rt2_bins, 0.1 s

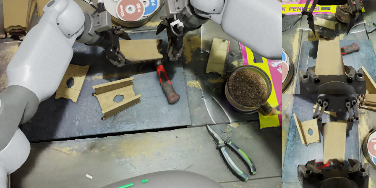R 563 -151 184, 3 36 -93, 100 -6 1, 88. L 579 -66 156, -4 -52 -85, -99 11 -1, 75. Camera 133 -1 1252, 27 -6 -96, -21 -98 0

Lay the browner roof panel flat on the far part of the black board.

0 130 113 122 121 128 148 23 139 131 126 127 127 149 109
